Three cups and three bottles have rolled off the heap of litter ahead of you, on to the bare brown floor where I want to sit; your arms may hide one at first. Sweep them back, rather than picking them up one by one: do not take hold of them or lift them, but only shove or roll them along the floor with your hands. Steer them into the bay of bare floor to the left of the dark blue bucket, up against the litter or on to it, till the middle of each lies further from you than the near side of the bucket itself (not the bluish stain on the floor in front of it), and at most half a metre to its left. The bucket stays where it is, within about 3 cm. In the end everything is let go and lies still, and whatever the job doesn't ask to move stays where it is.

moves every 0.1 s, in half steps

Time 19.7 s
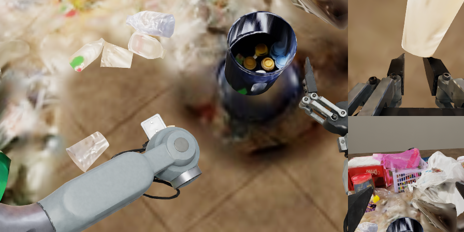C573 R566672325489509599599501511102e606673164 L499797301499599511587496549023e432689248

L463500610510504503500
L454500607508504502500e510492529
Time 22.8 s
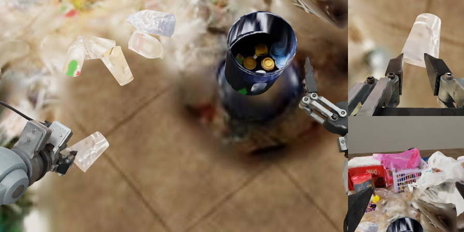C573 R566672325489509599599501511102e606673164 L441778308521591536584502446026e386644233

L473506446502512496500
L491500477502504498500
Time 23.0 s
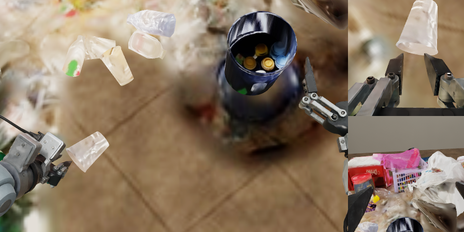C573 R566672325489509599599501511102e606673164 L439779304524590536582501443026e385642231

L497500490
L504500498
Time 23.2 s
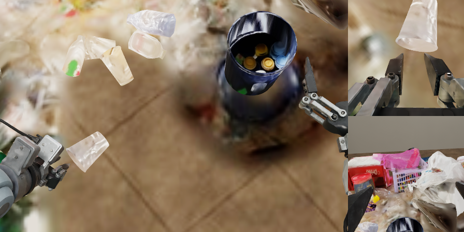C573 R566672325489509599599501511102e606673164 L439779303524590536582501443026e385641231

hold
hold
L500534498498496500500
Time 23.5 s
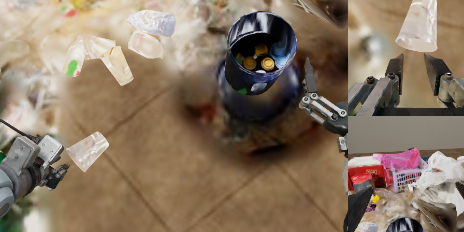C573 R566672325489509599599501511102e606673164 L439779303524590536582501443026e385641231

L500568496496490502500
L496584494496492504500
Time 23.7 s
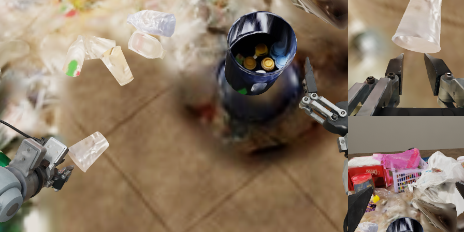C573 R566672325489509599599501511102e606673164 L440787303522591536584501446026e387647233

L492584496
L505556510
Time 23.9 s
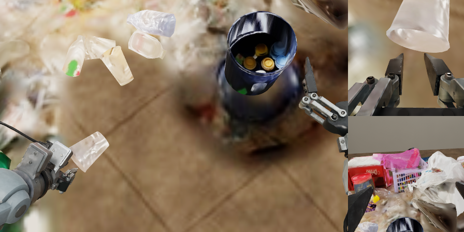C573 R566672325489509599599501511102e606673164 L440793303522591536584501446026e390652235

L523530521
L551510549
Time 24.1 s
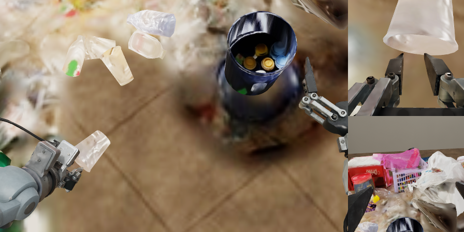C573 R566672325489509599599501511102e606673164 L443797304521591535584501446026e392655237

L566502570e534544530
L575496589502502498500e542546537
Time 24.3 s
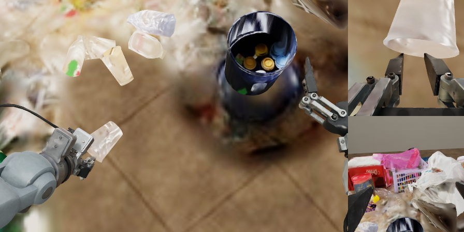C573 R566672325489509599599501511102e606673164 L452798313522591535584501446026e397661242

L569498594
L558498602
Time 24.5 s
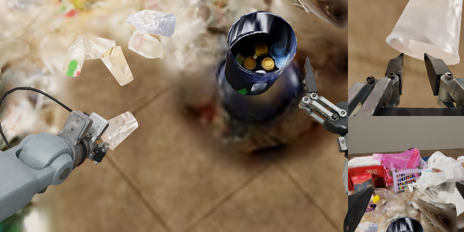C573 R566672325489509599599501511102e606673164 L460798322522591535584501445026e402665247

L554496607
L544498611
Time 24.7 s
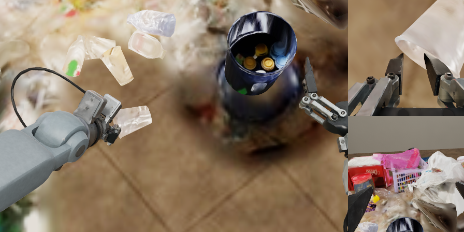C573 R566672325489509599599501511102e606673164 L465798330522591535583501445026e406667252

L535498612
L523498612
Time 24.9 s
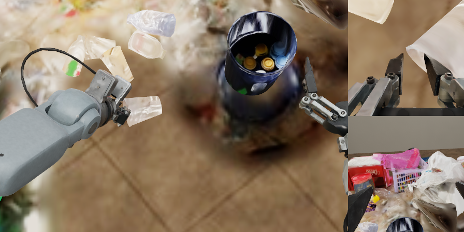C573 R566672325489509599599501511102e606673164 L470798341523591535583500445026e413670259

L516498607
L503500580500496504500
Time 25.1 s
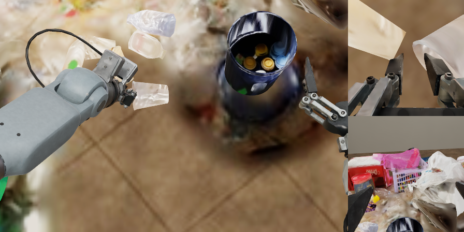C573 R566672325489509599599501511102e606673164 L474797353523591535584501445026e421671266

L497500556498496504500
L492502526
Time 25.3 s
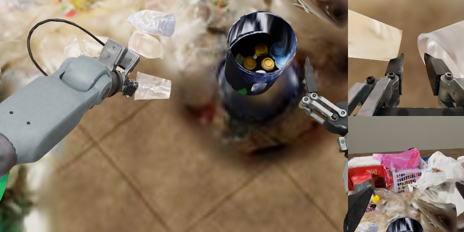C573 R566672325489509599599501511102e606673164 L474797358522591535584501446026e425671269

L491500512
L492502500
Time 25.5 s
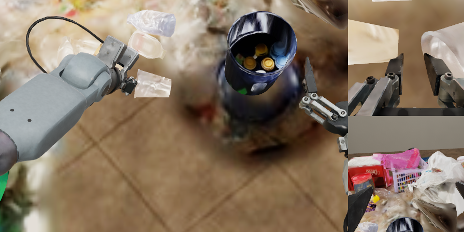C573 R566672325489509599599501511102e606673164 L473797359521591535584501446026e425671270

hold
hold
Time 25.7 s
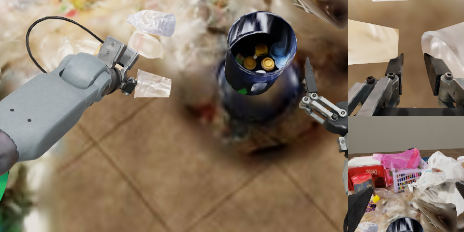C573 R566672325489509599599501511102e606673164 L473797358521591535584501446026e425671270

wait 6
L500474496
L501448490
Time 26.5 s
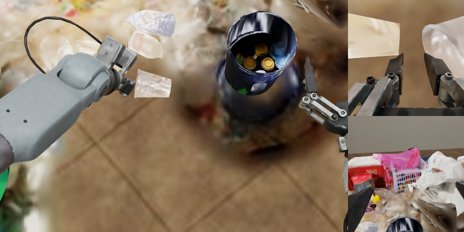C573 R566672325489509599599501511102e606673164 L471795357520592534584502447026e422669269

L511410485498496500500
L522386473494490502500
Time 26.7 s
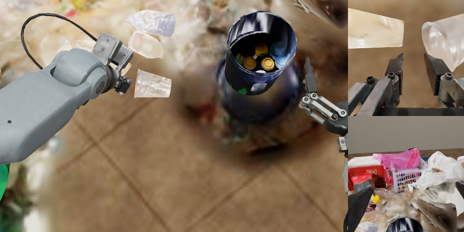C573 R566672325489509599599501511102e606673164 L470789355518593533586502448026e418667267

L554420463490464505500
L579468451483440511500e548540505
